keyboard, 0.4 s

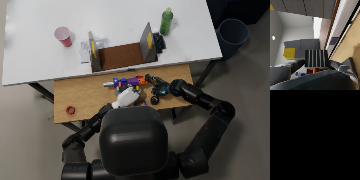R 68 1153 458, -71 7 70, 6 100 -5, 43, tips -19 91 158, -25 154 173, -25 101 110, -42 106 103, -57 111 98. L 2 1155 404, 41 53 74, 77 -63 3, 15, tips 6 97 163, 3 129 177, 26 102 112, 42 102 104, 58 110 101. Camera 1219, -1 95 33, 100 1 0

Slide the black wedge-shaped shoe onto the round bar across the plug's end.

R> d2 r1 s7 i2 e1 x43 L> a1 r1 w2 x15
